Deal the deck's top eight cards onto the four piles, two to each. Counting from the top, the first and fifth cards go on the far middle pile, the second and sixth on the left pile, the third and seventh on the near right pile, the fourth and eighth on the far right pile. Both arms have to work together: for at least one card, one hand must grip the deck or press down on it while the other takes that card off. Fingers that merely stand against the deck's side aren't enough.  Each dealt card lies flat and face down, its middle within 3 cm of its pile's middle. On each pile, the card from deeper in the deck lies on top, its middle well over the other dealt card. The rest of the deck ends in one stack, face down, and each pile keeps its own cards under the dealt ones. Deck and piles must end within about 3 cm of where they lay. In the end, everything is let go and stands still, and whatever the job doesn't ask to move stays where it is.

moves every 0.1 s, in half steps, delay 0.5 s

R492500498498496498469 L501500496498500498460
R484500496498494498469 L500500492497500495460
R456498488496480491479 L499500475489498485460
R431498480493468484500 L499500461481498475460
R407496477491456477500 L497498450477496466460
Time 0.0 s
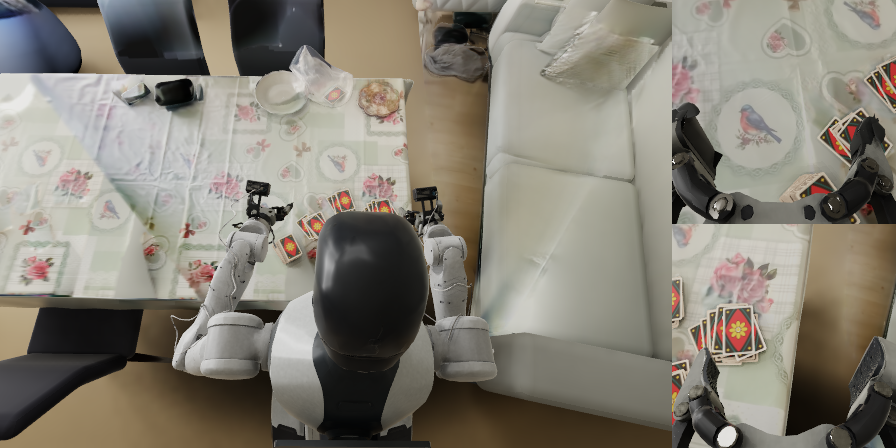C571 R562777368486557581599502516121e580772246 L441773369511559580599497488120e403758248

R395496474489452475500 L494498443475494464460
R389494473491450475500 L495504441474494463460
R389494473491448477500e521486579 L495510441474494463465
R391498473489450477500e518480592 L493522441474494461480
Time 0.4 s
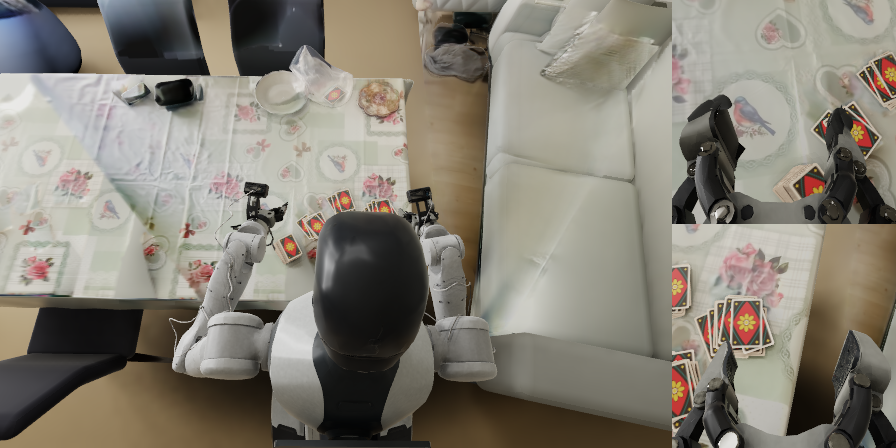C571 R557777366482561577597498525090e581772248 L442774366516562576599488489071e403758247

R395496476490450473500 L493532439474494461500
R391496473492448473500 L491544439472494463500e505488452
R391494475491450475500 L493550439472494463500e498484454
R403498478492450472500e530392657 L490556438471494465500
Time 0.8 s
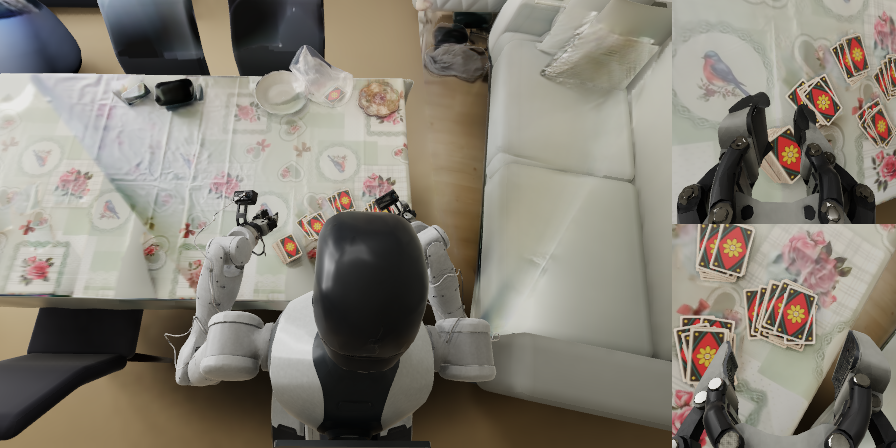C571 R535778360468571563581486556090e584771258 L442775354532569565592461496012e405759240

R404496480492450472500 L494558437470496462500
R402498480492450472500 L494554443473496465500
R397498476492450473500e423406605 L495552452476496470500e486480472
R396510478492450473500 L496546464483496478500e474476480
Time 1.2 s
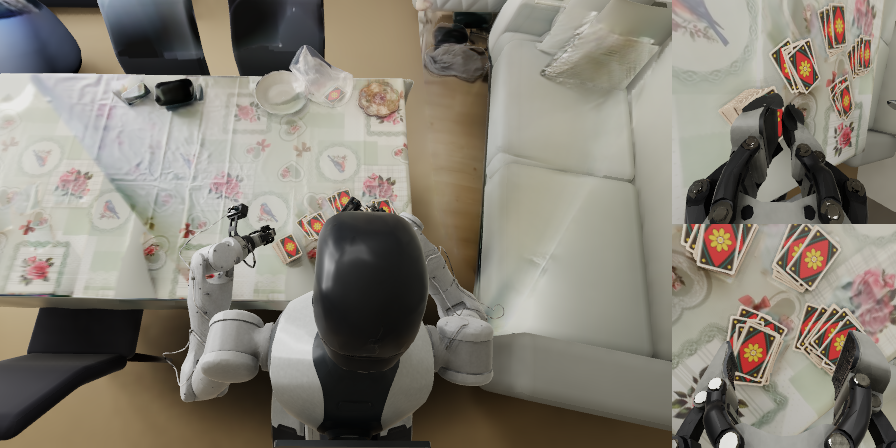C571 R512778353461581543553482583090e587764279 L443781342551568553577437507000e409758232

R398518481494450474500 L495548470487498487500
R396532472490452473500e374440541 L500532482494500492500
R395536474490452473500e363438524 L500522492
R408540479493458478500 L503510497e478486497
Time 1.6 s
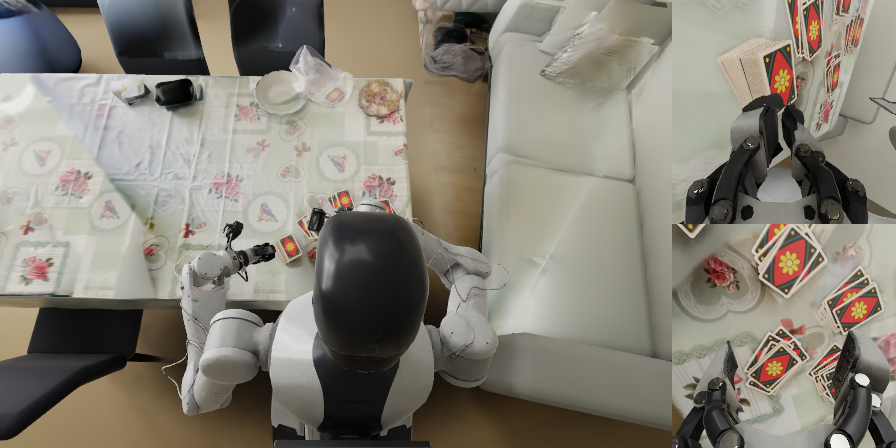C571 R489779345466592519512484598090e580744307 L443792329569560541556420524000e410757225

R418542481492464480500 L502504498e474482498
R440542484493474484500e399462483 L501504496
R456536488496482489500e424462483 L501502496
R485526505502490492500
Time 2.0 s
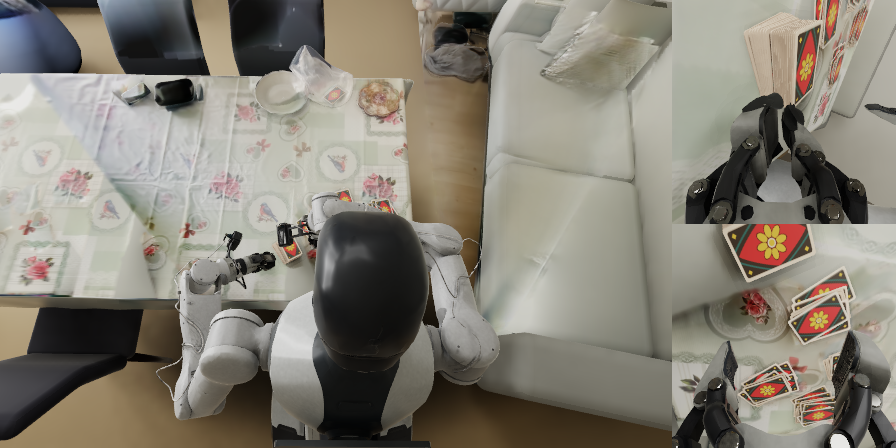C571 R467785339479598502473492596090e557732316 L442799326572558538551419528000e408754223

R495518503
R500510502 Le488492499
R500506498e495488503 Le488492499
Re497486503
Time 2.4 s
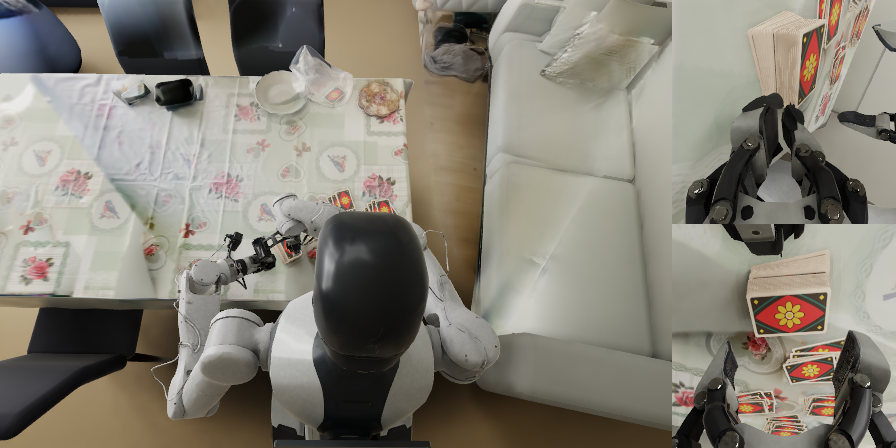C571 R455792335488599494455500589090e538725315 L442800326572558538551419529000e405752223

R503500505
hold
hold
hold
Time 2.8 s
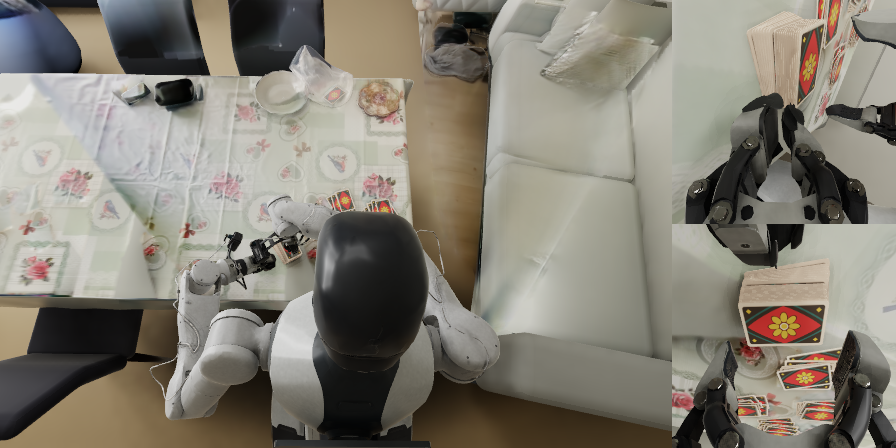C571 R453795336491599494453501588090e533723313 L442800326572558538551419529000e404752223

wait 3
R498504500 L509504514498500500509
R497506497 L516510530
R497508497 L518514539
R497512495e491480502 L518520539
R498522498e492482500 L511518523
R505528507 L504514509
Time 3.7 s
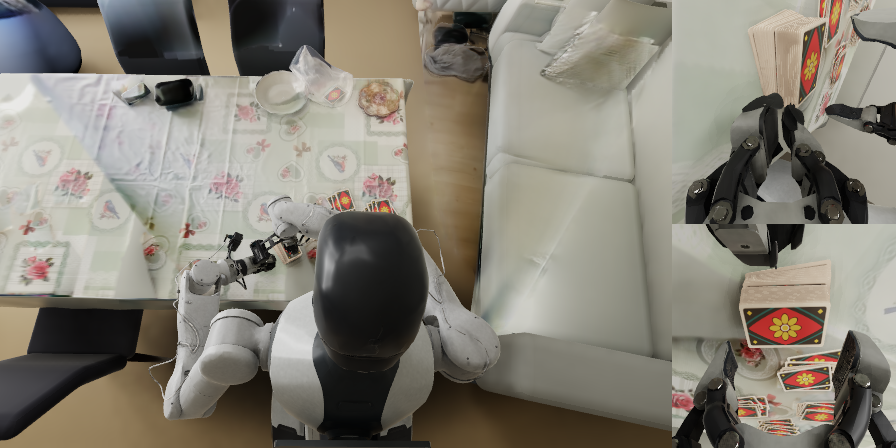C571 R453795336491599495452500588090e533722314 L443800326572558537551419529000e404752224

R505528505 L500512502
R502524498 L500512502
R500514498 L502510502
R500510498 L502510502
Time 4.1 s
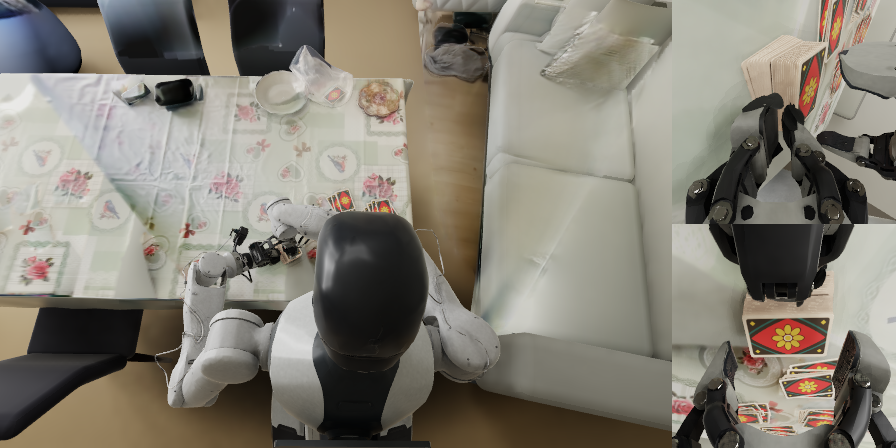C571 R452798334490599494452501588090e532721313 L446804332572558537551419529000e404755229

R500506498 L500506502
R502504498 L498506500
R500502498498500500495 L498504500
R500502498498500500495 L498504500
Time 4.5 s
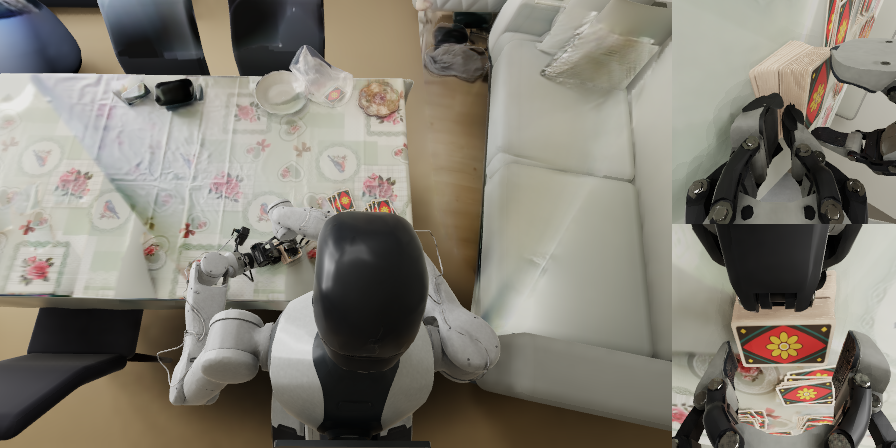C571 R453802335491599495452500588090e531721313 L446806332572558537551419529000e405755230

R500502498500500500495 L498504500
R500502498500500500495 L498504500
R502502500500500500495 L498504500
R502500502500500500495 L498504500
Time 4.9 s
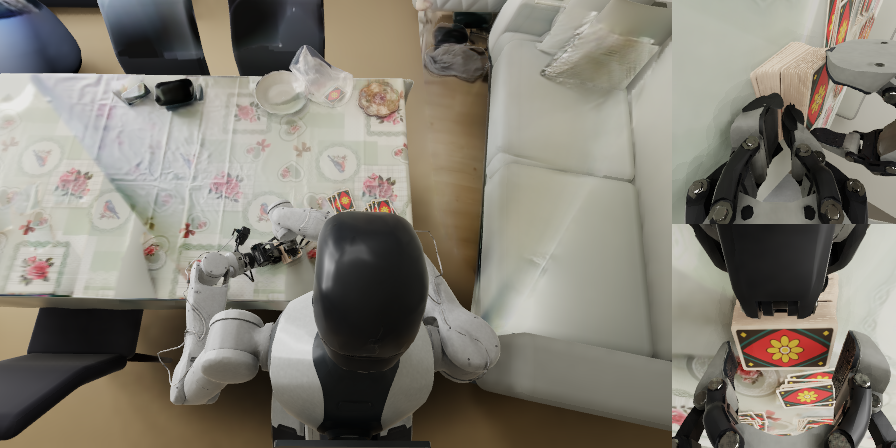C571 R453802335491599494452501588089e531722313 L446806333572558537551419529000e405755230

R502500500500500500495 L498504500
R500500500500500500495 L498504500
R500500500500500500495 L498504500
R500494500500500500509 L498504500
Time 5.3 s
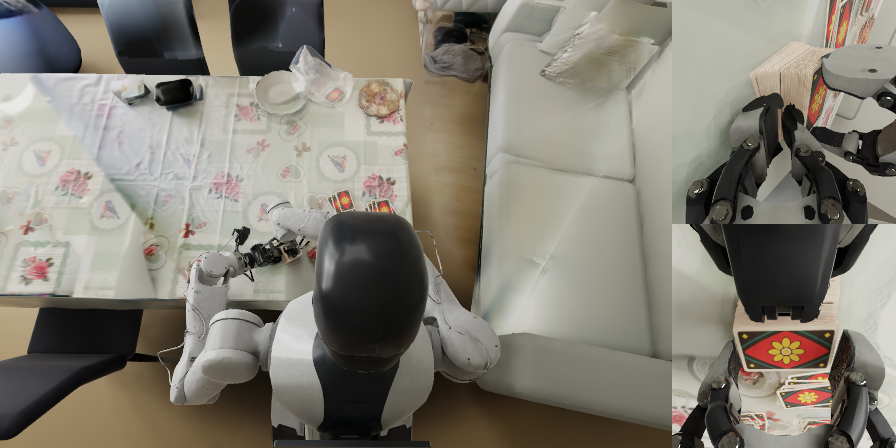C571 R452802335491599494452501588082e531722313 L446806333572558537551419529000e405755230

R500488500 L498504500
R500480500 L498504500
R498476502e501476506 L498504500
R498484502e499480506 L498504500
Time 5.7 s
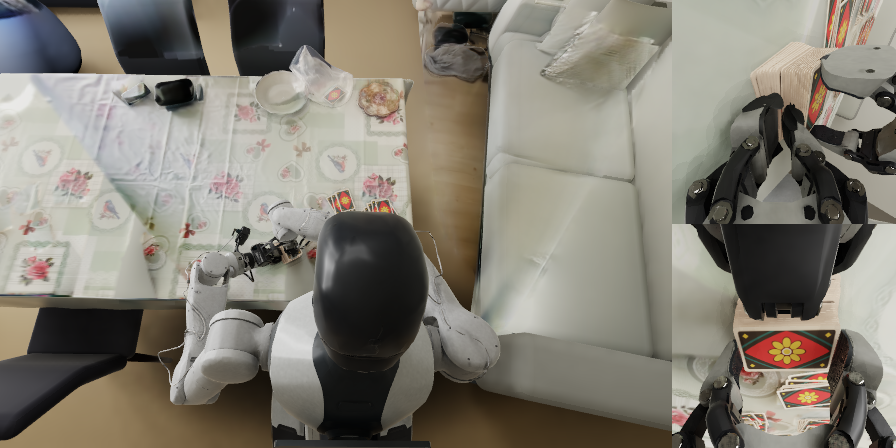C571 R453803335491599494452501588080e531722313 L446806333572558537550419529000e405755230

R501492504 L498504500
L498504500
L498504500
L498504500
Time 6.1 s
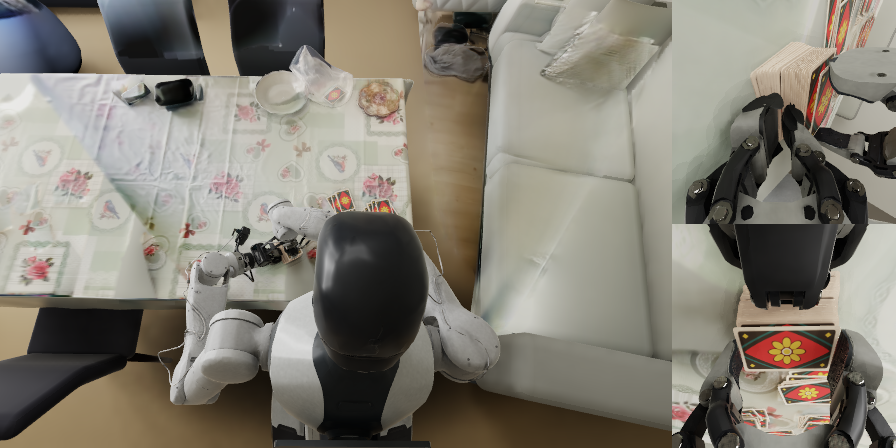C571 R453800335491599493453502588081e531720313 L446806333572558537550419529000e405755230

L498504500
L498504500
L498504500
R506496508500502500507 L498504500
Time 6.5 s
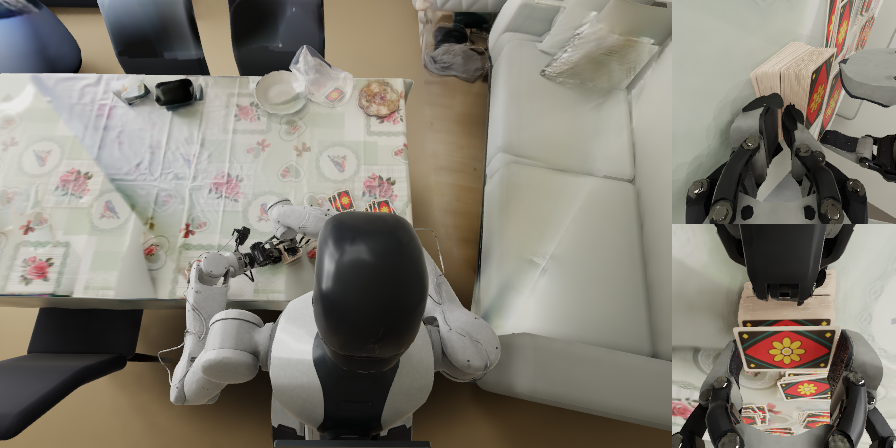C571 R453799335491599494452501588081e532718314 L446806333572558537550419529000e405755230

R511494513500504500500 L498504500
R536492539500512500500 L498504500
R556492558500518500500 L498504500
R581494584500524500500 L498504500
R588494590500526500500 L498504500
R593498597500526500500 L498504500
R591500595500526500500 L498504500
R591508595500528500500 L498504500
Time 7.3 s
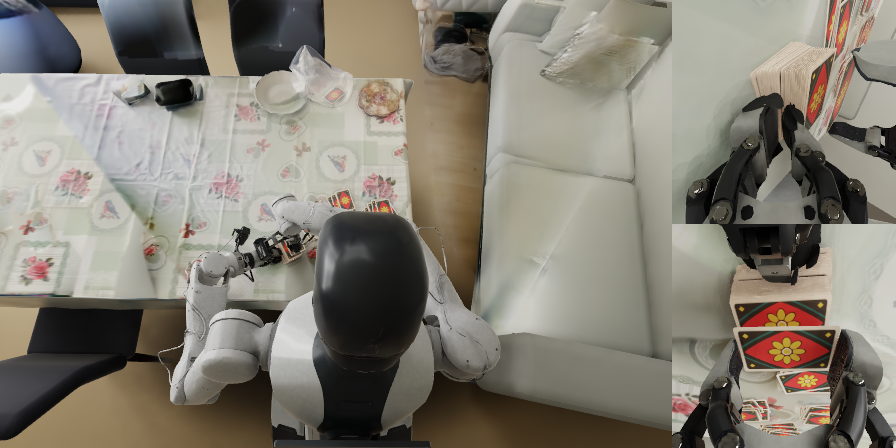C571 R459798342491599495459501591081e537718316 L446806333572558537550419529000e405755230

R589516594500528502500 L498504500
R580526582502524500500 L498504500
R571532567500522500500 L498504500
R546534541498514500500 L498504500
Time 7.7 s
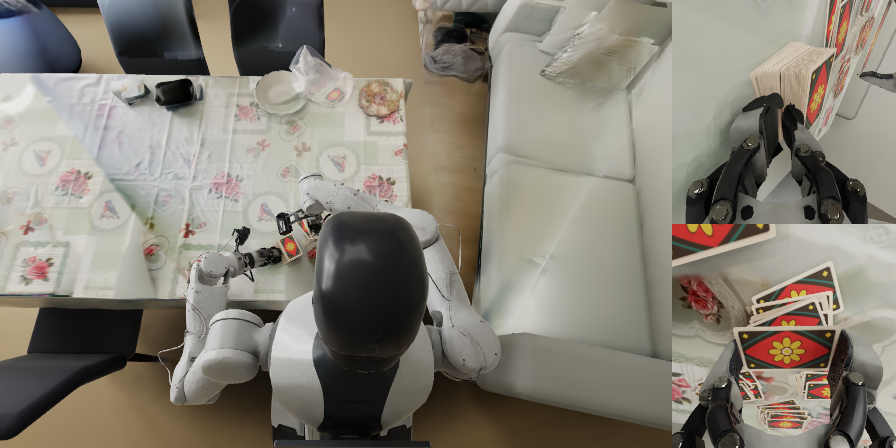C571 R478798360491600496476501597081e547717320 L446806333572558537550419529000e405755230

R531532528500510500500 L498504500
R508526508 L498504500
R504520501 L498504500
R498512498498498500514 L498504500
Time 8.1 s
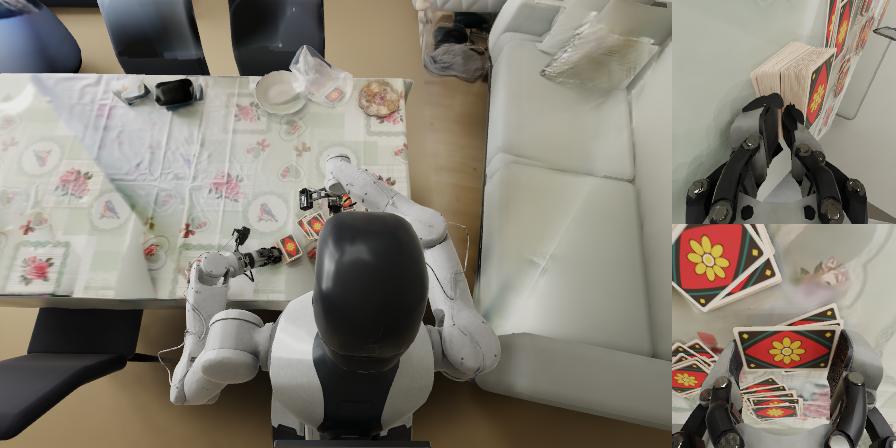C571 R492801376489599498491501600080e551718321 L446806333572558537550419529000e405755230

R498506498498498500507 L498504500
L498504500
L498504500
R497502497 L498504500
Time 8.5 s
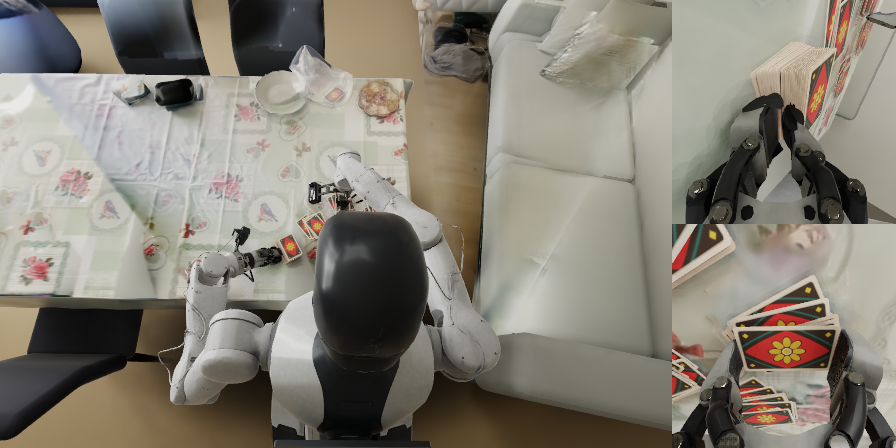C571 R498806381489599499497500600080e549720320 L446806333572558537550419529000e405755230

L498504500
L498504500
L498504500
L498504500
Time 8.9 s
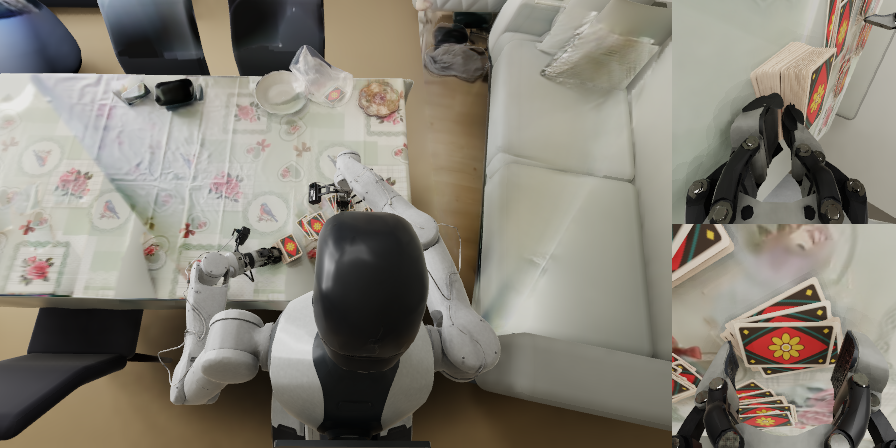C571 R498807381489599498496501600088e547721319 L446806333572558537550419529000e405755230

L498504500
R500480500 L498486500
R500460500 L496466499
R486450491502496500500 L481450496
R472454477502492500500 L463448493
R443468446500484502500 L433452487
R426478428500480502500 L414454482
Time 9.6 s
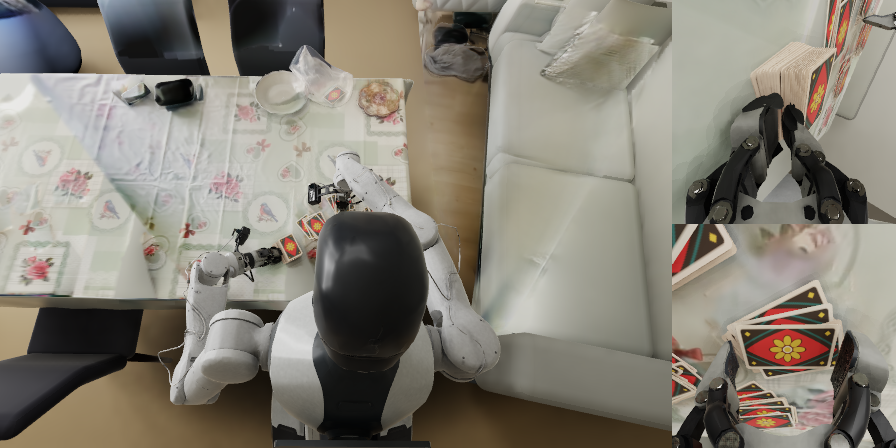C571 R497807380490599498496502600088e547721319 L446806332572558537550419529000e404755230

R411488412500474500500 L400460479
R408494409502472500500 L396464478e449444482
R404498406500472500500 L394466478502498502540e444436483
R408502407500472500500 L391472473499498504540
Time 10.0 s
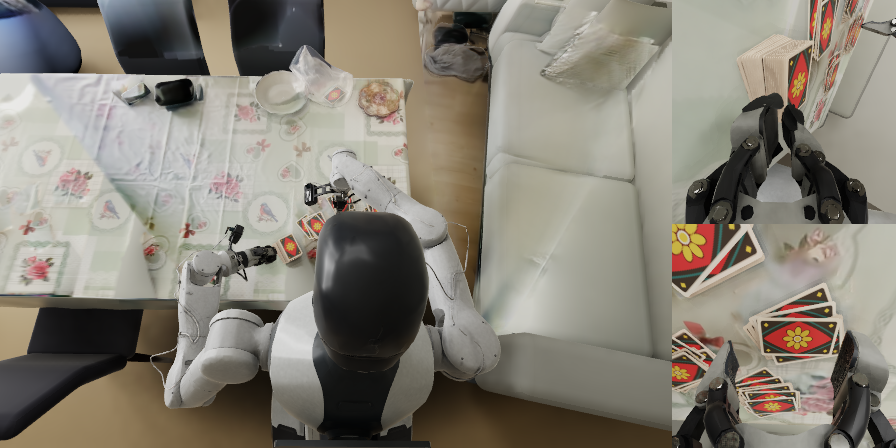C571 R493799376490599498492501600088e551717321 L441797331573558537550419530000e401752228

R410504408500474500500 L401476473498498502540
R416506411500476500500 L408476481500498502540e466452498
R431508427500480500500 L427480485502498500540e463448500
R445510442500484500500 L442486487500500502540
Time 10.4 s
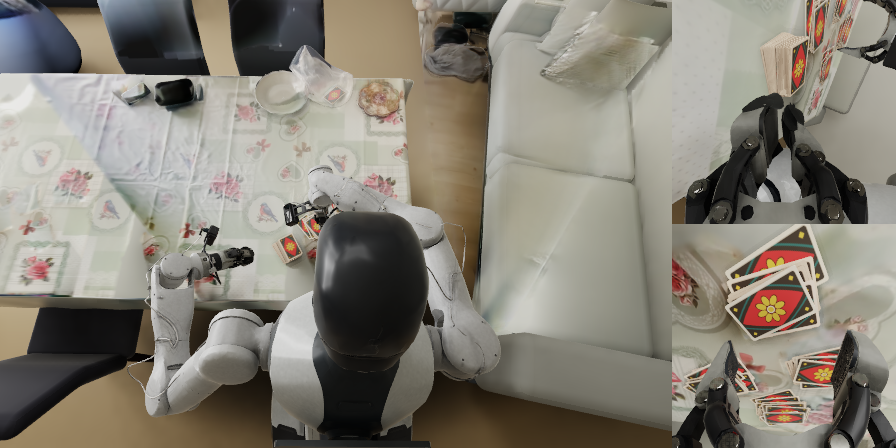C571 R474797357490599496473501596088e546717320 L420788326573558538550418528011e393744226

R467510466500490500500 L467492490498500502540
R480510479500494500500 L482492498500500502535
R495508495 L494496499500500500521e478458499
R498506498 L498496500500500500508e474450498
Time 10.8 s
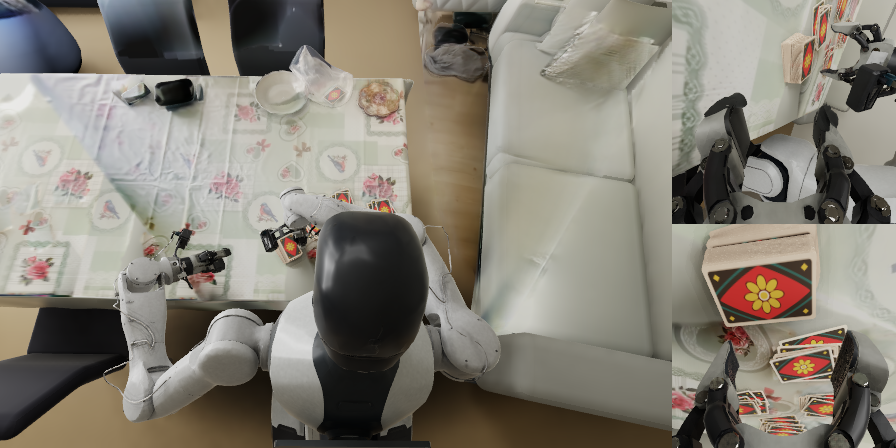C571 R459798342491599495459501591088e537718317 L404783322572558538550418529064e387736225

L500506492
L503502497
L502498500
hold
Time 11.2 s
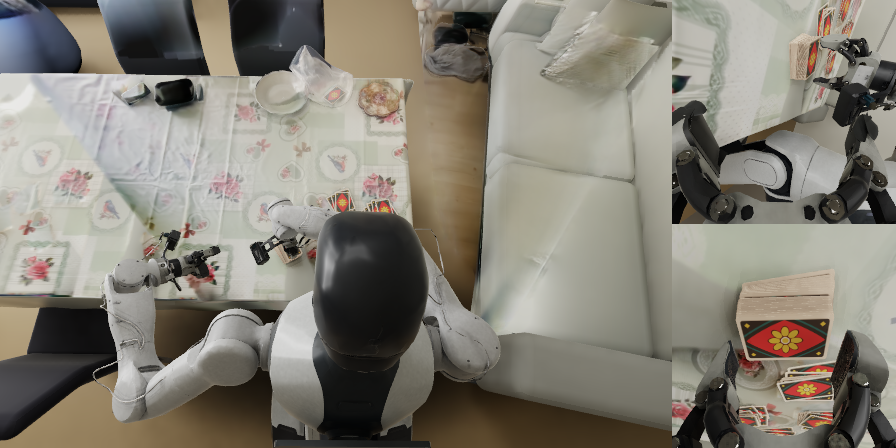C571 R452799335491599494453501588088e531719314 L398782321572558538550419529115e384731225

hold
R502510500
R504520501
R504518501
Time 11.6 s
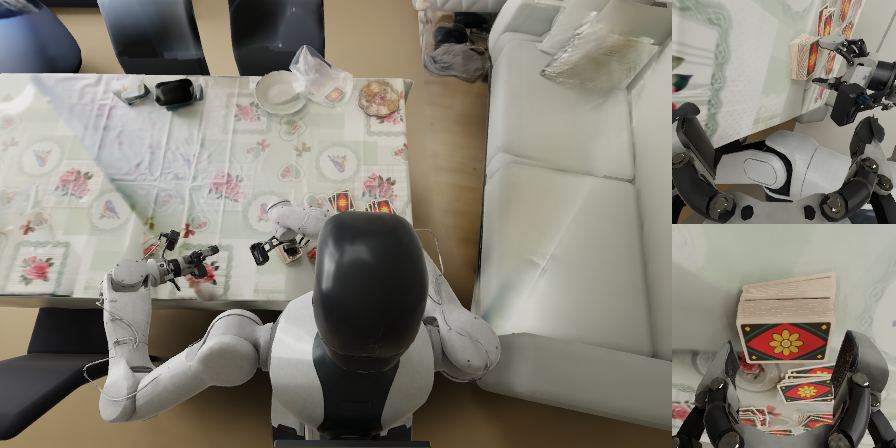C571 R452800335491599494453501588088e531719313 L398782321572559538551419530120e381726225

R502510500
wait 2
R500500500500500500495
R500500500500500500495
R500500500500500500495
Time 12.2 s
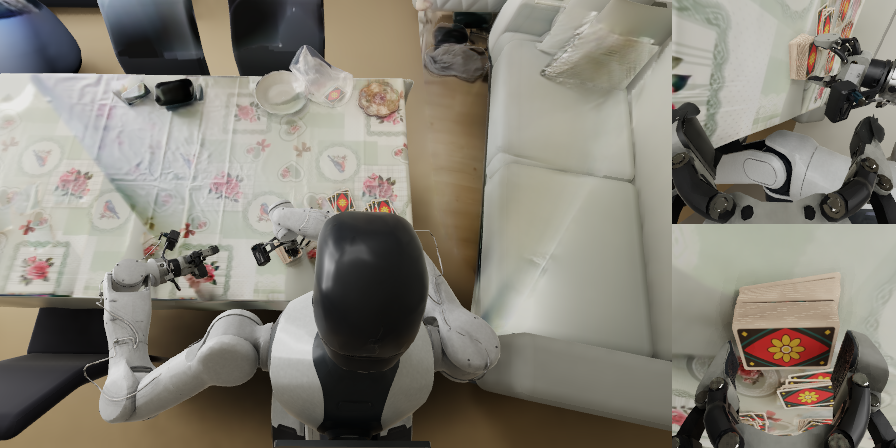C571 R453803335491599495453501588088e531720313 L398782321572559538551419530120e381726225

R500500500500500500495
R500500500500500500495
R500500500500500500495
R500500500500500500495
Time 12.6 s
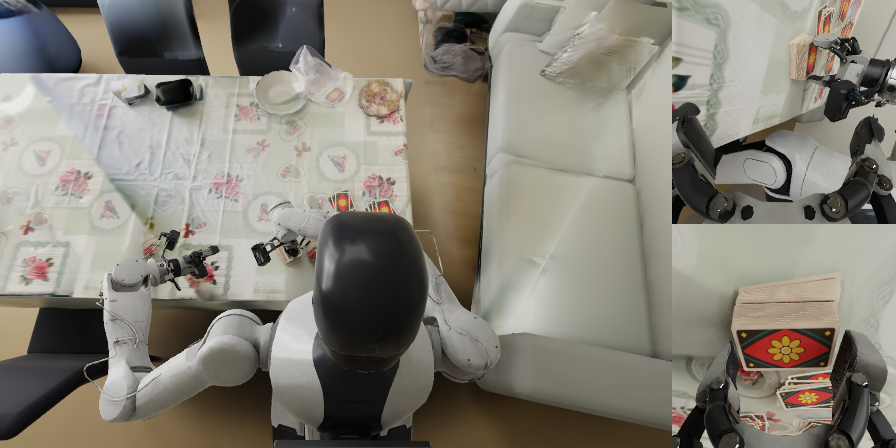C571 R453803335491599494453501588085e531720313 L398782321572559538551419530120e381726225

R500500500500500500495
R500494500500500500509
R500488500
R498480500
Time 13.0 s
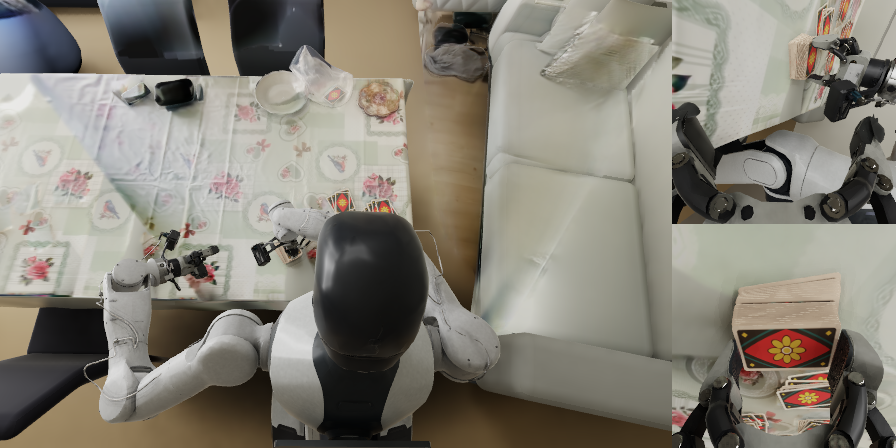C571 R453803335491599494453501588081e531720313 L398782321572559538551419530120e381726225

R500476502
R499482504
R499492504
hold
